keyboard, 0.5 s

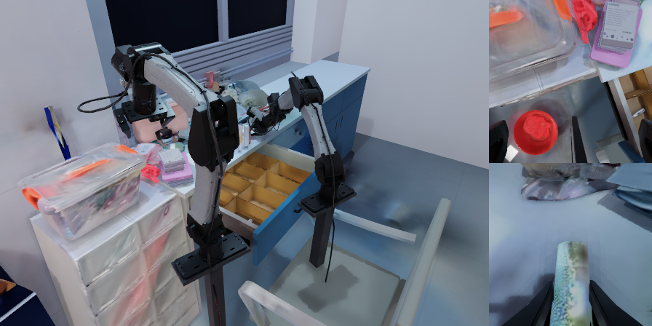R 25 688 1364, -77 61 22, 21 -8 97, 27. L -282 394 803, -24 89 38, 82 -2 57, 98. Camera 702, 0 54 84, 100 0 0

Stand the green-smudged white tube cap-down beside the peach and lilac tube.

R> d5 r13 s5 l1 x11
